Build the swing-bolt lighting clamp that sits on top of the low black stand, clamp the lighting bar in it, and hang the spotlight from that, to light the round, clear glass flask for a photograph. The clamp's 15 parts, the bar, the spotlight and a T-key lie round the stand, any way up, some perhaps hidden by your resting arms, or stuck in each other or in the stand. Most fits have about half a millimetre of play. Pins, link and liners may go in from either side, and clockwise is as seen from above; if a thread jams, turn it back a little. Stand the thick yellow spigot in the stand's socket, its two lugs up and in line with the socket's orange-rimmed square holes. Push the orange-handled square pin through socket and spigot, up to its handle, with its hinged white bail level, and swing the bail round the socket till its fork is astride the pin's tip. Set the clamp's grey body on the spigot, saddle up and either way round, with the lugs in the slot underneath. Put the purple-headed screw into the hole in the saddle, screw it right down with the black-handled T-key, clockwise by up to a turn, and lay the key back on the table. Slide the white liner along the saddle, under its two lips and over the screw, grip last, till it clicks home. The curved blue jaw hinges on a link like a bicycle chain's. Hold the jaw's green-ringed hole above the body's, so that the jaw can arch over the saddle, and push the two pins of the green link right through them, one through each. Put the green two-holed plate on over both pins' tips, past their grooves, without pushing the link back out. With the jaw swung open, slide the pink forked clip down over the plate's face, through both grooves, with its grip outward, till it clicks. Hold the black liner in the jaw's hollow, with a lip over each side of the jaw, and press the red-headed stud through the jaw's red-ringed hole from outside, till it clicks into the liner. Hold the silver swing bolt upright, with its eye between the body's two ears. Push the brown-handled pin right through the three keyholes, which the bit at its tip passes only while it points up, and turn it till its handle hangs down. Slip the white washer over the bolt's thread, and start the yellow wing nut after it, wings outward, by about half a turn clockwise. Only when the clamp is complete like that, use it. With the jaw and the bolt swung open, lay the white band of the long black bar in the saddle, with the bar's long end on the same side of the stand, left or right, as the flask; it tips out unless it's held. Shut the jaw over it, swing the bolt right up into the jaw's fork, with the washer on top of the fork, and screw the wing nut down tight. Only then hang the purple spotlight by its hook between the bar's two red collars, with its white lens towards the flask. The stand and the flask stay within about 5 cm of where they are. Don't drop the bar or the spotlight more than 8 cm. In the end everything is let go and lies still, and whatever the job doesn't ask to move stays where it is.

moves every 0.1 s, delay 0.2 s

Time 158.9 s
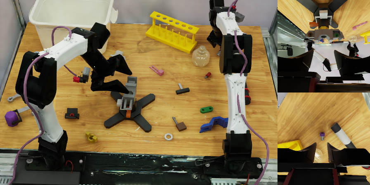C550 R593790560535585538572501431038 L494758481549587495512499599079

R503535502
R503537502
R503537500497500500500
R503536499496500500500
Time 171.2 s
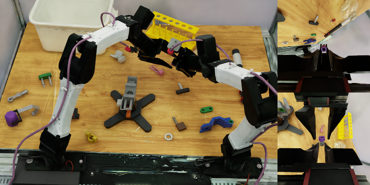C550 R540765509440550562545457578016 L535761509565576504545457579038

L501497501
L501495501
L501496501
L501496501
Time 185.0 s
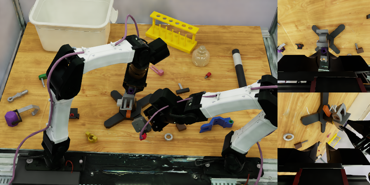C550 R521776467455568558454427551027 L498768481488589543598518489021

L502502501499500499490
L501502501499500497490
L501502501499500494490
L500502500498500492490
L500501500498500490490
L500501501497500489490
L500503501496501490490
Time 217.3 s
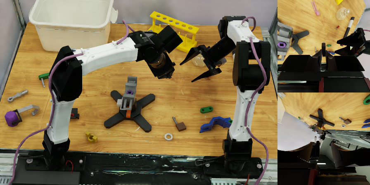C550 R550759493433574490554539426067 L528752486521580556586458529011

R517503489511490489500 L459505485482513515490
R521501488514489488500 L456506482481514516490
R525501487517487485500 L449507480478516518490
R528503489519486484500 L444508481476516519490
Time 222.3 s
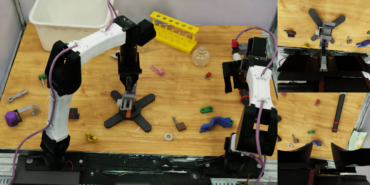C550 R591765481493582556599499514067 L495761478498599512600501507012

L503499504
L503499504
L503499504
L502499503
L502499503
L501499502
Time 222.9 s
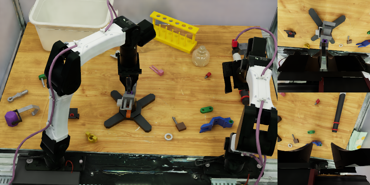C550 R591765481493582556599499514067 L496761478499599513600500507012

hold
hold
hold
L500500501
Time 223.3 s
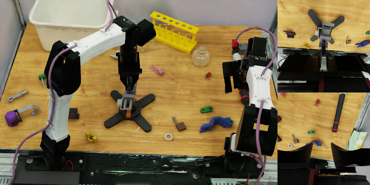C550 R591765481493583556599499513067 L496760479500599513600499507012

L500500502
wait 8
L502500500501501500490
L503500500
L503500500
L503500500
L502501500
L502501499
L502501499
L502501499
hold
hold
L500500499
L500500499501501501490
L500501499
L499502500
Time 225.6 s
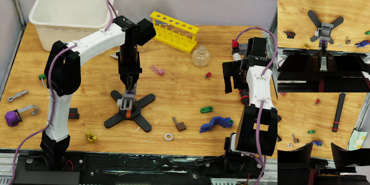C550 R591765481493583556599499513067 L497760479500599514600499507012

L499503501
L498504501
L498505500
L497506500
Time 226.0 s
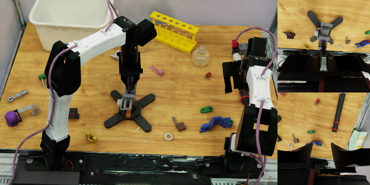C550 R591765481493583556599499513067 L497761479500599515600499506012

L497508499
L496509499
L496512498
L495514498
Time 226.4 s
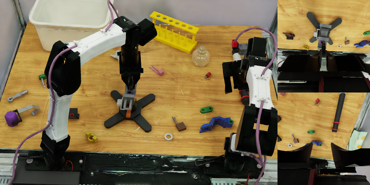C550 R591765481493583556599499513067 L498761480501599516600498506012

L495512498
L494511498498500503490
L494511497498500503490
L494511497498500503490
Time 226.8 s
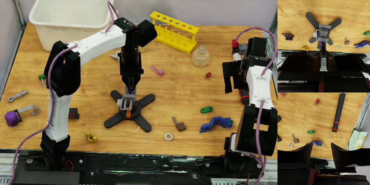C550 R591765481493583556599499513067 L498762480502599516600497506012

L494511497498500503490
L494511498498500503490
L494511497498500503490
L495511497498500504490
L495511497498500504490
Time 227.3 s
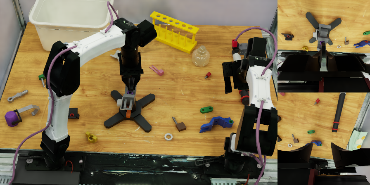C550 R591765481493583556599499513067 L498762480502599517600497506012

L494508498497500504490
L494505498497499504490
L493503498497498504490
L493501498497498504490
L494498499498498504490
L495495499498498503490
L496495500498498502490
L497496500498498502490
L497498500499498502490
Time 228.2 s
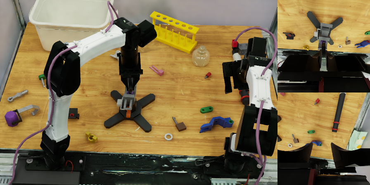C550 R591765481493583556599499513067 L497761479500599516600499506012

L497499500499498502490
L497500500
L497500500
hold
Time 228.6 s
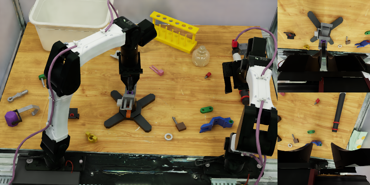C550 R591765481493583556599499513067 L497761479500599516600499506012

hold
hold
hold
hold
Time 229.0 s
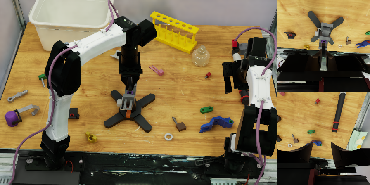C550 R591765481493583556599499513067 L497761479499599515600500506012

L500499500
L501499499499499500490
L501500499
L500501500
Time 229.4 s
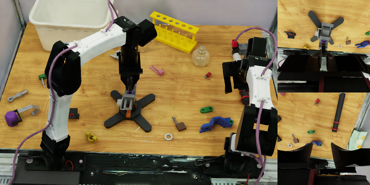C550 R591765481493583556599499513067 L497760479499599515600500507012

L500503499
L500504499
L500505499
L499506499
L499508498
L499509498
L499512498
L499515498
L499515498
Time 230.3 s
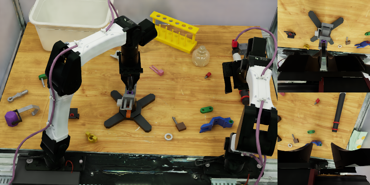C550 R591765481493583556599499513067 L497760479499599515600500508012

L499512499
L500508499
L500507499
L499507498
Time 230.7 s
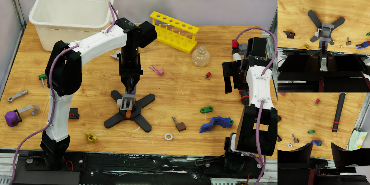C550 R591765481493583556599499513067 L497762479498599515600501508012

L499507498
L499506499
L500503499
hold
